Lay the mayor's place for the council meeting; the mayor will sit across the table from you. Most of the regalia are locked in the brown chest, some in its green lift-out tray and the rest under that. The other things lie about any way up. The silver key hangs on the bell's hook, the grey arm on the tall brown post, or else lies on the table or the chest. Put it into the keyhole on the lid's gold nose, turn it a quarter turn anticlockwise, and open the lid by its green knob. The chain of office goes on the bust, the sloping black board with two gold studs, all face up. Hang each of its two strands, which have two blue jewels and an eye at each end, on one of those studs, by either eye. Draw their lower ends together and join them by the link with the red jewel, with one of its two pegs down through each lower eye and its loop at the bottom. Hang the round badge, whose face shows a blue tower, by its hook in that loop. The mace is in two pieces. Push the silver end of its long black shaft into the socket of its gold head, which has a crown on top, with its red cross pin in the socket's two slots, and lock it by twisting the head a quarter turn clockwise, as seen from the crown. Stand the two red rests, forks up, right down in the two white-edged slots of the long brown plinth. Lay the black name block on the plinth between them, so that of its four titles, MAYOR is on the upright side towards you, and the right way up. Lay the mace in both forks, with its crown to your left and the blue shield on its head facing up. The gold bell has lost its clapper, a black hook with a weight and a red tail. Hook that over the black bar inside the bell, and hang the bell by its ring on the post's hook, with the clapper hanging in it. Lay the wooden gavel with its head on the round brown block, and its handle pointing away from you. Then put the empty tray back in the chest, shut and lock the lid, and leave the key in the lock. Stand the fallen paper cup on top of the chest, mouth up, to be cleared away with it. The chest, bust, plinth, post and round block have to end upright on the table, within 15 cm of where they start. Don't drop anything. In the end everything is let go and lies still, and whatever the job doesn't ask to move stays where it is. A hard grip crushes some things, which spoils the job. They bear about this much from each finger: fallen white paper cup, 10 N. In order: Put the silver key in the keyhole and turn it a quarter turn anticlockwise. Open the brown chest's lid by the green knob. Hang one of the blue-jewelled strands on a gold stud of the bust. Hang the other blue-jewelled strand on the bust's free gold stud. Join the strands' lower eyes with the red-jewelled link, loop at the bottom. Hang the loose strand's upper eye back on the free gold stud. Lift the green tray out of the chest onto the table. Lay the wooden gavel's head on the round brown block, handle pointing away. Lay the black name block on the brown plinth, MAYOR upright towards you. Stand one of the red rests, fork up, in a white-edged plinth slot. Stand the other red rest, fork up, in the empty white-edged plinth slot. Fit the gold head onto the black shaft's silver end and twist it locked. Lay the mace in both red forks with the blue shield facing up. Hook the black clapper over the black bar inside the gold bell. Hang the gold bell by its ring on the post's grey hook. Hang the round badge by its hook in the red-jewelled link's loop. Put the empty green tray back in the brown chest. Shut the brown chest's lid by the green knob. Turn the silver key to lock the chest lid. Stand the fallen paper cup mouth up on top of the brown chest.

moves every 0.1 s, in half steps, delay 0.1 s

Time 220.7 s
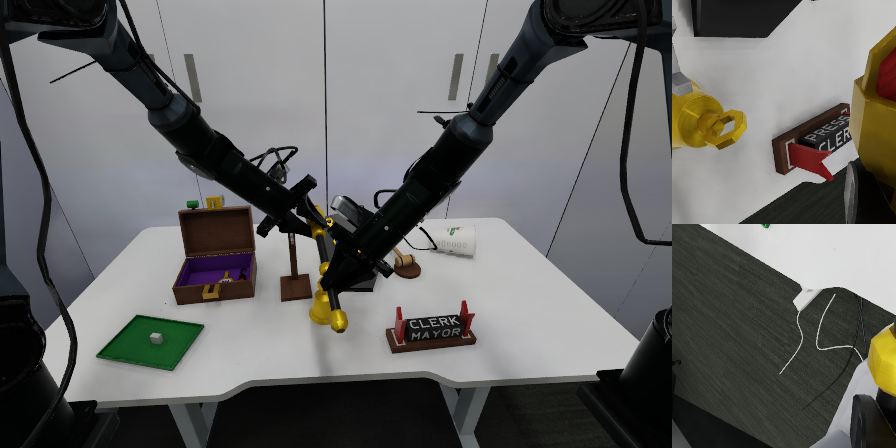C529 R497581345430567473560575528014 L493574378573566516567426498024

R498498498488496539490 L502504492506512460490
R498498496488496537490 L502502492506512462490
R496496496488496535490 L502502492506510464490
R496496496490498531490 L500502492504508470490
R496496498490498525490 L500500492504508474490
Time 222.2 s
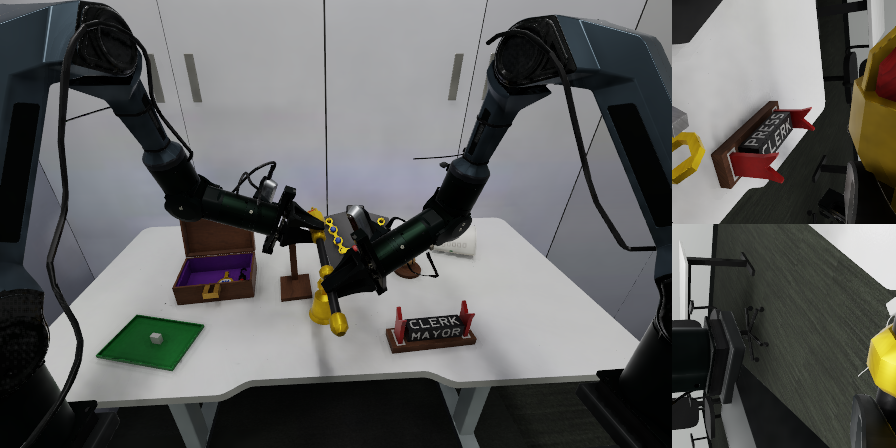C529 R496582344415538464531592524014 L493575378592538513539409489024

R498496502 L502496496
L502496498
L502498498
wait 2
L502500498500500500519
L502500498500500500519
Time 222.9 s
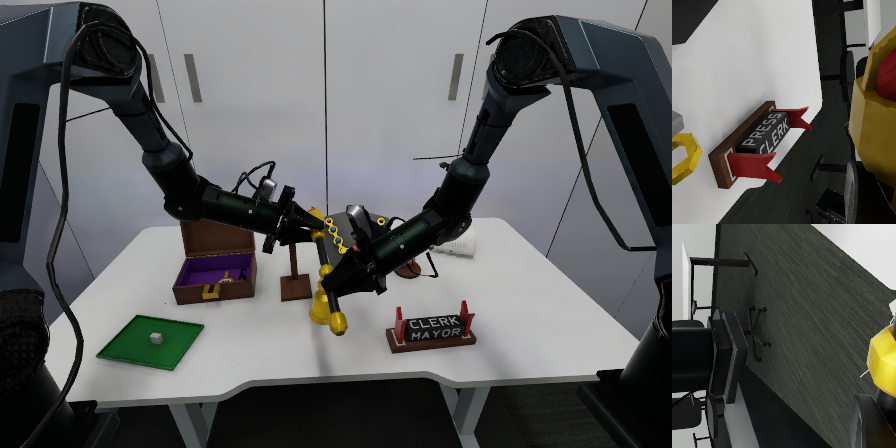C529 R496581344415538464530592524014 L493574378592537513538408489024

L500500498500500500514
R502502494 L494510504498496506500
R502502492 L494512506498496506500
R502502492 L494512506498496506500
R502502492 L470502502498496506500
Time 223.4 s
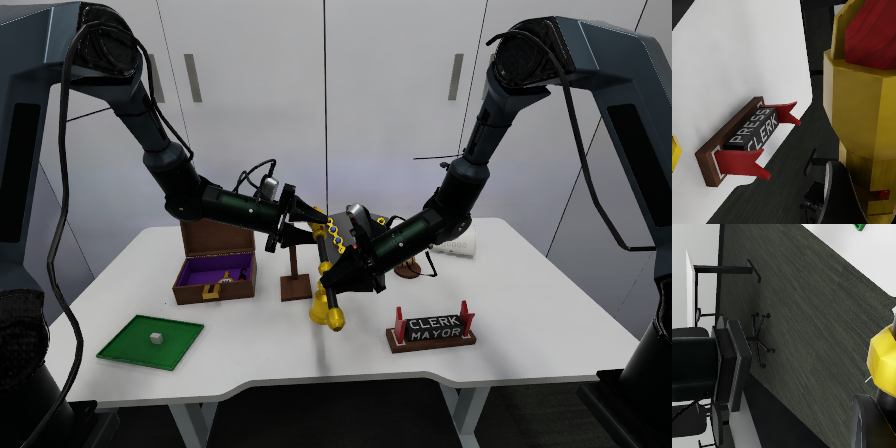C529 R496581346414537465531593522014 L494573376593534511535407487041

R502502492 L448492499498496506500
R502502494 L432482496
R502502494 L426474494
R511520483509496489490 L433484482494500508500
R520536473517492477490 L442498470489502517500
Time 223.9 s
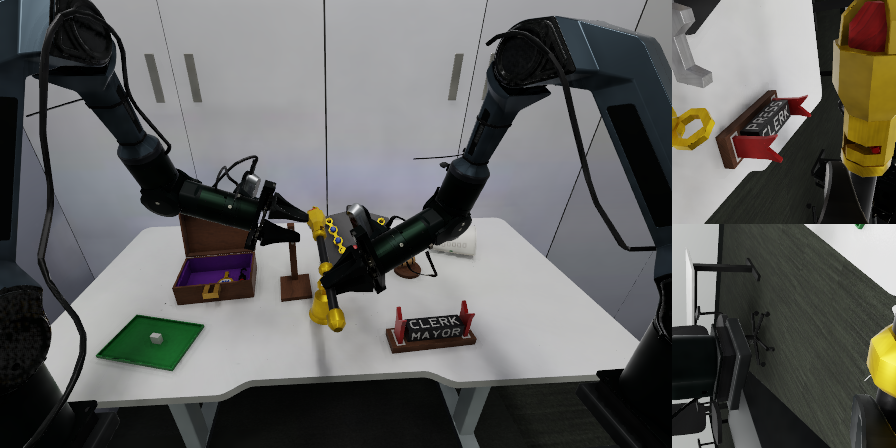C529 R496581345414537465531592522014 L484571376592538512539409488041

R557562453541484450490 L419520451478498537500
R590576443562474432490 L390536433471494556500
R625576455577468422490 L364544432470486566500
R648568475583466421490 L350544435472482570500
R660552508587464423490 L343538442478476571500
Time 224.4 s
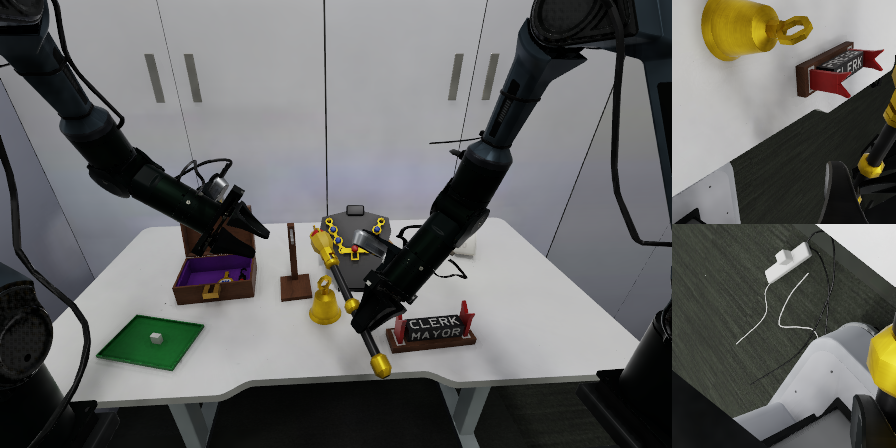C529 R512594335442577473556561556014 L465575364576564505564424503041

R664540532589462425490 L339532446484472571500
R656524564591460427490 L336522454492468572500
R649510585593458427490 L334514458498464570500
R626496606591452427490 L332498464506462570500
R605486617589450425490 L330488468512460571500
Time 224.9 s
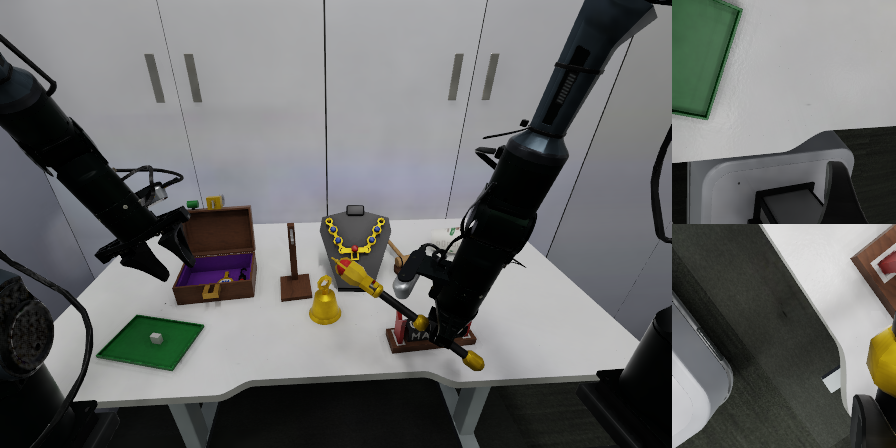C529 R544601341492598517545488589014 L433579352536593508590464522041

R571476620587444427490 L331472472520460569500
R547468617584440429490 L335458474526460568500
R523492584561458452490 L387466487521472547500
R509520553539478476490 L440480498513484525500
R500540528520494493490 L478492505508492508500
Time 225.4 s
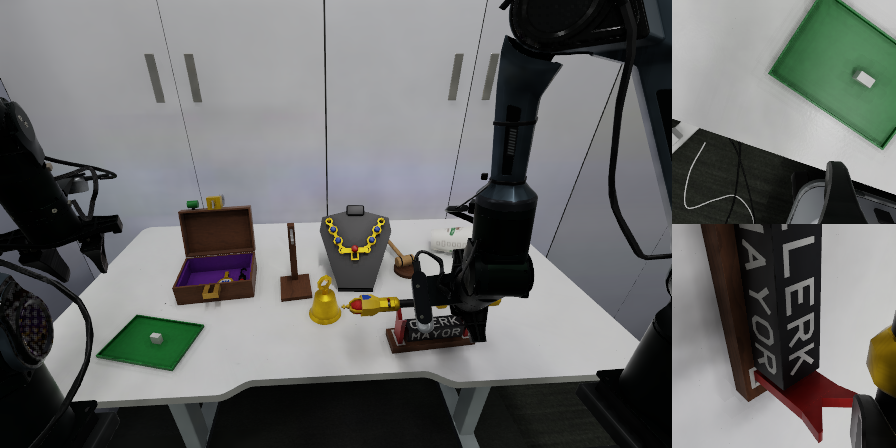C529 R557601359517576563492437578014 L404574345492598520591499541041

R495546520514500503490 L490496507506496504500
R491524517514502507490 L492496508506496502500
R493504518514502507490 L492496508506496502500
R497494516512502505490 L494496506
R497492514510502505490 L496498504
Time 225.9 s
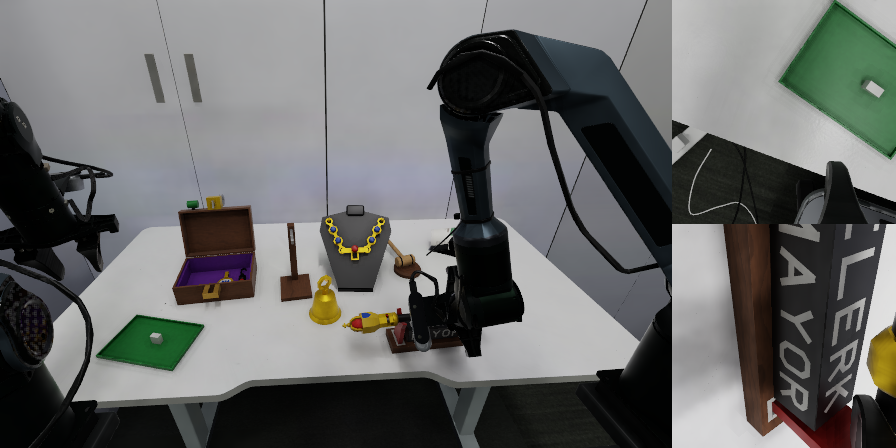C529 R556609361517573566489435575014 L403574346490597521590500543041

R497492512510502505490
R497492512510502505490
R497492512508502504490
R498494508506502502490
R498496506
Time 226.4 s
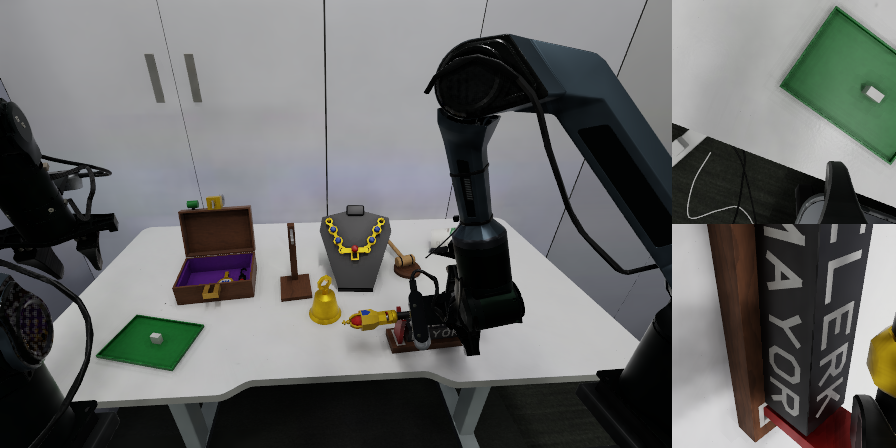C529 R556608362517571568490433573014 L402574346489597522590500543041

R500498504
hold
hold
hold
R500506500 L505502520498504498500
R498512498500502498490 L509506543498508496500
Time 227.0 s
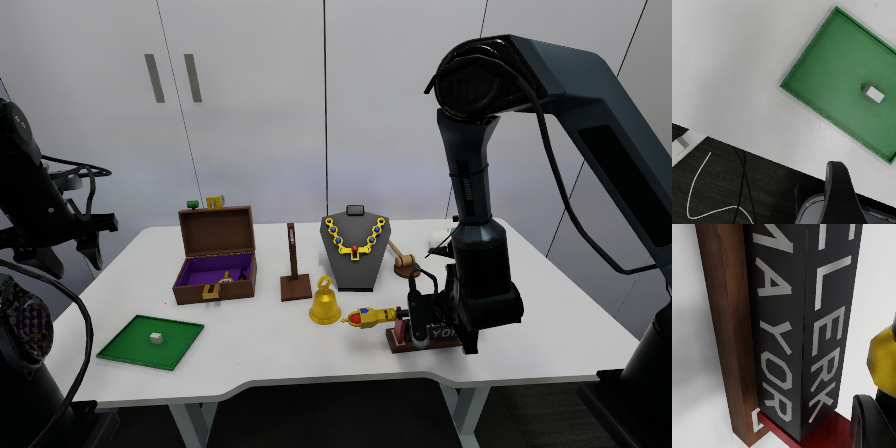C529 R556608362516571569490432572014 L402574347489597523590500543041

R498510498 L525520588495514490494
R498504500 L541534623491518483494
R502500500500502498519 L558548636489520481492
R502502498500502498519 L570560630487520481495
R502502498498500498514 L583572617485520483490
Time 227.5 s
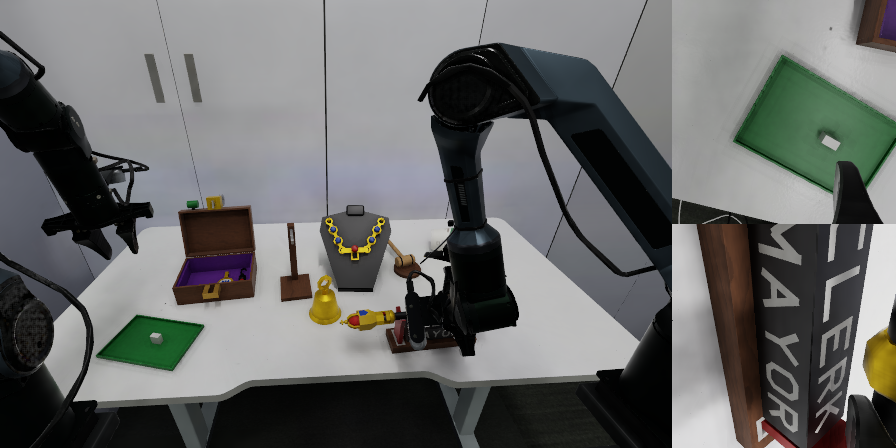C529 R555609363517570569491431572024 L408579367498598520594495534033

R502504496 L592580608485520483492
R504504494 L601588592485520483493
R502504494 L607592583485520483500
R499490482 L614598567485520485500
R496476468 L617602555485520485500
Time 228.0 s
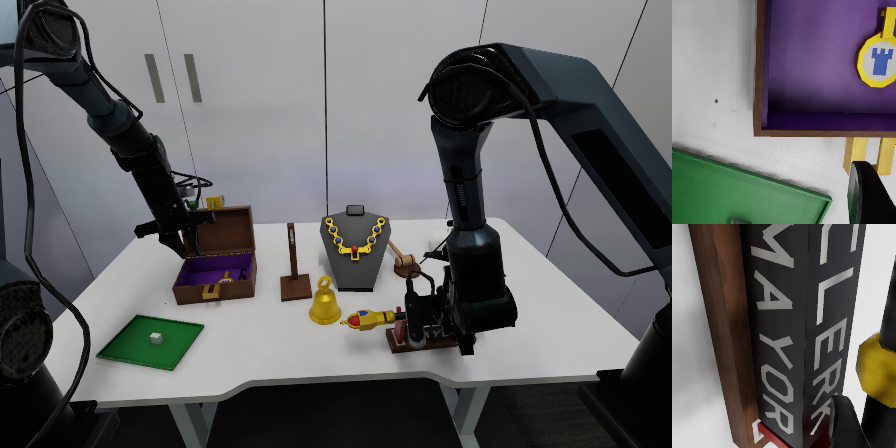C529 R555609363517570570491431571032 L423595388509599513597489522021

R495462458 L598598536487516489500
R495458456 L579592521489512491500
R500470468 L548558507492506494500
R503484482 L526530502496504496500
R504494492 L512508501
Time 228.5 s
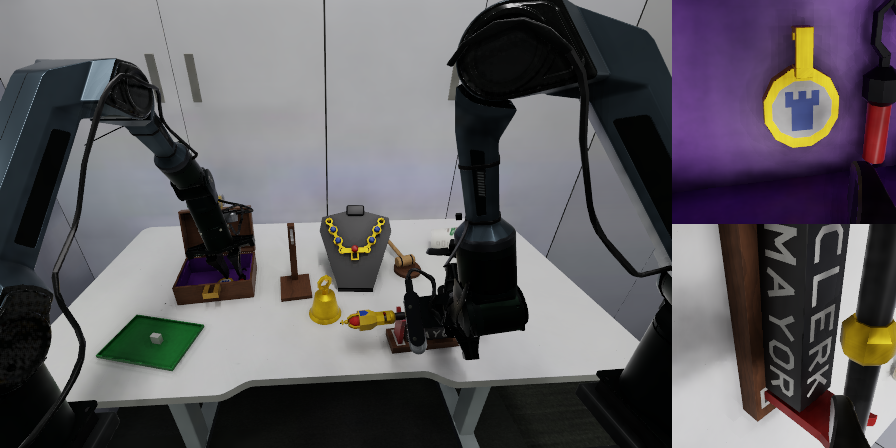C529 R553603356517570569490431572032 L441614395516599503598484514021

R504496496 L510502503
R504496496 L510502501
R504496496 L508502500
R504498496 L508504500
L506504498
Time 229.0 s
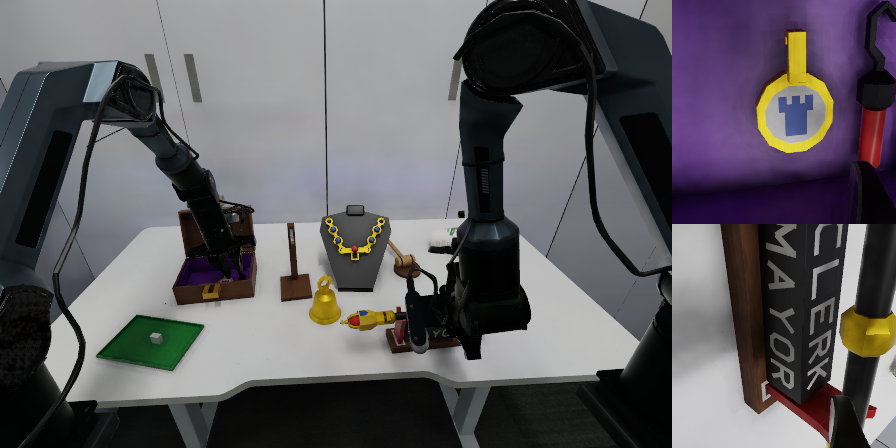C529 R553602356518570569490431572032 L441614396517599504598483514021

L504502498
hold
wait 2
R482490507499504514500 L500504498
R463480512498508526500 L502508496
R416468525495518558509 L504518496498498500500
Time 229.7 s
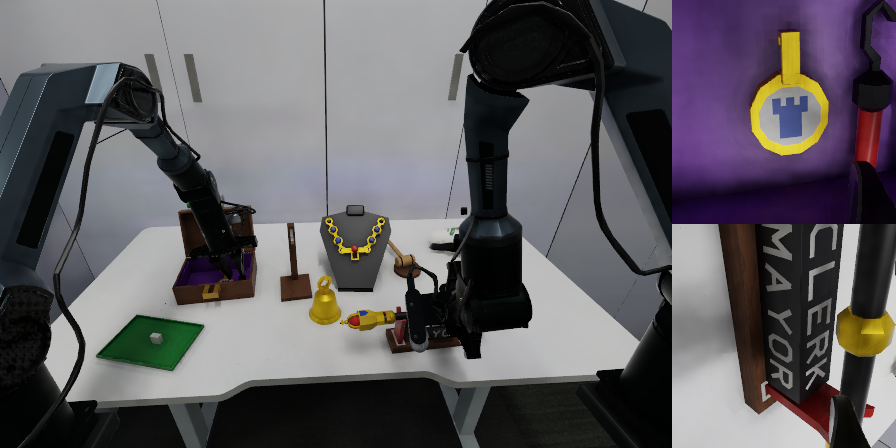C529 R552601356516571569493432573032 L442615396517599503598483513021

R377462539493526586509 L506526498
R349468547492530606511 L506532500
R339476550491530612507 L506532504
R339490550489532614505 L506530508
R339498550489532614500 L504526508
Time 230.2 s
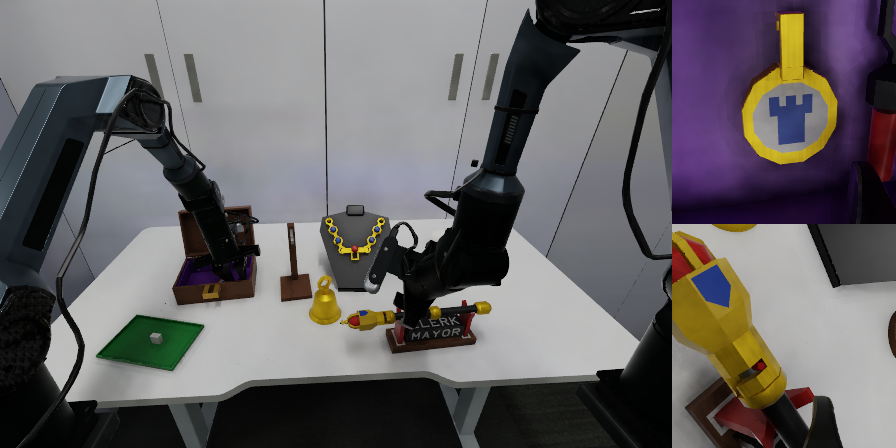C529 R528596363483574565546448572047 L443621394517598500598483514021

R341520549489530612500 L502516506
R341532549491530612500 L500508504
R390522535495520578500 L500504504
R441506520499510544500 L500504502
R475496509503500516500
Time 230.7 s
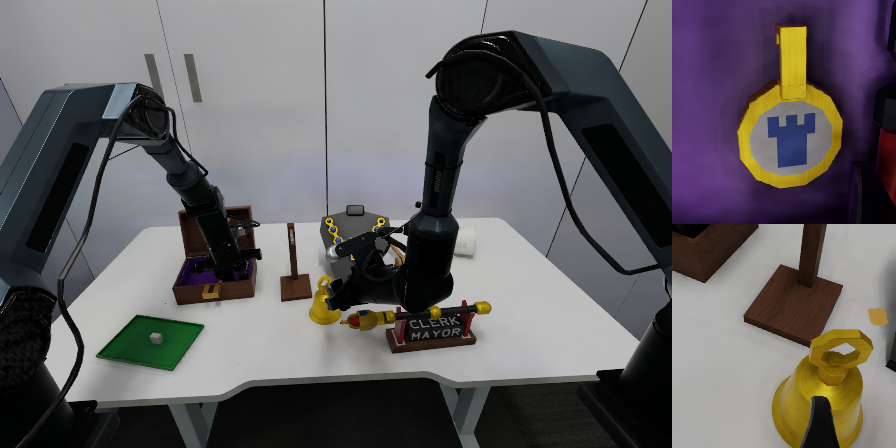C529 R502601371453558567580495560048 L444623395517598501597483514021

R486496505504498506500
R488496505
R490498505
R492498504
R496498502
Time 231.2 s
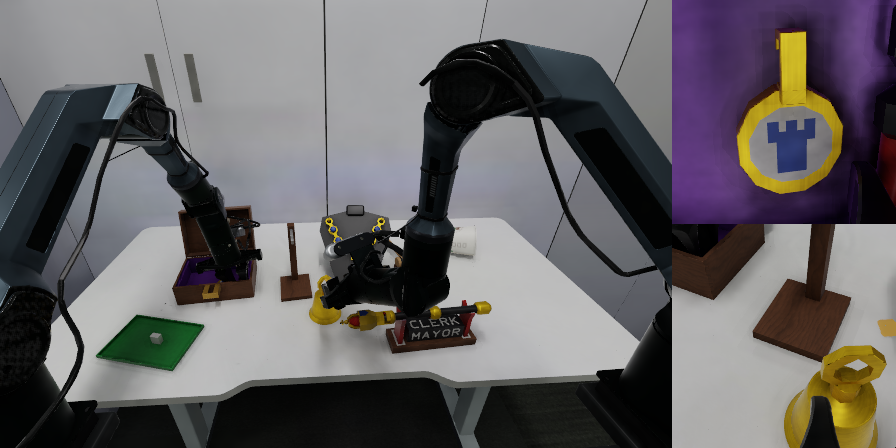C529 R499601372450554568580499560048 L444624395517599502597483514021

hold
hold
hold
hold
R489510515 L500500500500500500479
R478518529 L500500500500500500479
